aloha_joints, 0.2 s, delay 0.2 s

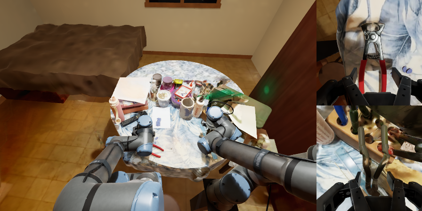R joints -57 -78 -145 -42 70 57, 388 -286 70, 25 -25 -93, -45 -89 12, 58. L joints -87 -73 -151 -46 90 -63, 268 149 33, 1 0 -100, 91 -42 1, 74. Camera -125 64 937, 64 3 -77, 3 -100 -2
[-1.523, -1.281, -2.631, -0.797, 1.574, -1.097, 0.85, -0.999, -1.363, -2.533, -0.734, 1.214, 0.990, 0.66]

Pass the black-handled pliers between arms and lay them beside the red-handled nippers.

[-1.523, -1.264, -2.622, -0.822, 1.574, -1.098, 0.85, -1.015, -1.376, -2.538, -0.701, 1.227, 0.974, 0.67]
